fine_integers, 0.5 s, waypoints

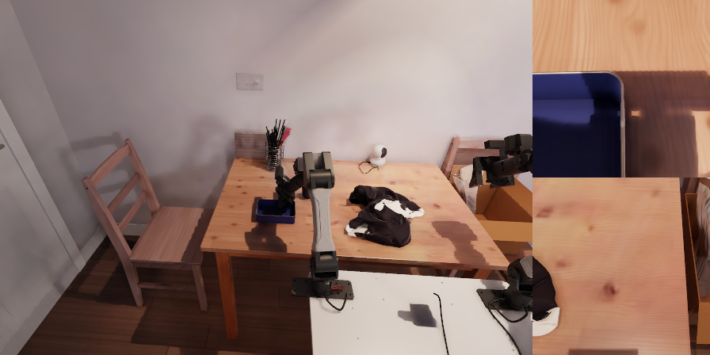R 335 -299 232, 72 2 -69, 3 -100 0, 74. L 428 456 21, -3 73 -69, 100 0 -4, 30. Camera -601 446 852, 83 6 -55, 7 -100 0
33542,-29903,23224,-28788,-422,-12285,7393,42823,45604,2093,-17437,-17156,-7149,3029

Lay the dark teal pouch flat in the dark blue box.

33541,-29902,23217,-28789,-421,-12282,7397,43126,42149,8956,-18396,-16326,-7837,7373
